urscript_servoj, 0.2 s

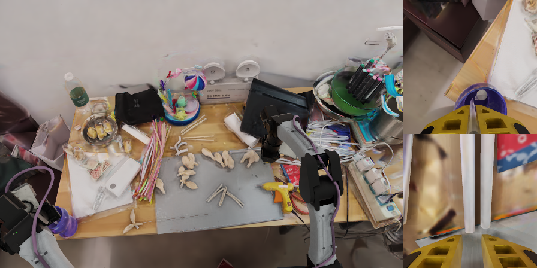R joints 10 133 105 -62 0 112, 437 -236 16, 0 0 -100, -97 22 0, 16. L joints 47 65 56 -47 7 10, 215 509 184, 46 32 -83, 57 -82 0, 5. Camera -49 50 1061, 50 -3 -87, -6 -100 0
servoj([0.1702, 2.3151, 1.8262, -1.0813, -0.0007, 1.9624]) # right
rq_move(211) # right
servoj([0.8179, 1.1417, 0.9740, -0.8197, 0.1168, 0.1742]) # left
rq_move(242) # left

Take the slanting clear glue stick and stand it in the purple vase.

servoj([0.1630, 2.3079, 1.8181, -1.0803, -0.0004, 1.9569]) # right
rq_move(212) # right
servoj([0.8153, 1.1432, 0.9774, -0.8261, 0.1160, 0.1631]) # left
rq_move(196) # left
